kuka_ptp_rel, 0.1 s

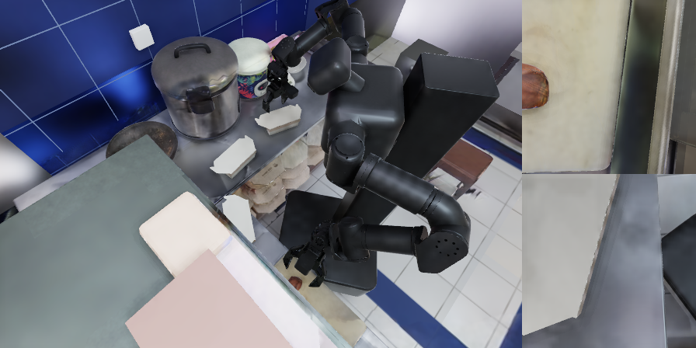R joints 92 -94 -65 -122 24 -12 62, 294 -347 136, 0 0 -100, 59 81 0, 95. L joints 90 25 26 -145 87 -5 51, 47 464 111, 21 44 -87, 90 -43 1, 95. Camera 121 708 1194, 12 -52 -84, -97 -23 0

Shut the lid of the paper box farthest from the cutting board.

END
